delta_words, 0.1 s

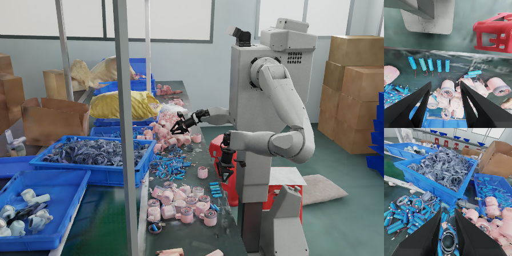R -122 751 1990, -87 41 -26, -35 -17 92, 26. L 157 834 1546, -16 99 -1, 16 1 -99, 59. Camera 947, 0 34 94, 100 0 0

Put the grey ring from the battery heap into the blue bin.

R left 6 down 4 away 11 tipaway 7 ccw 8 close 1 L right 0 open 1
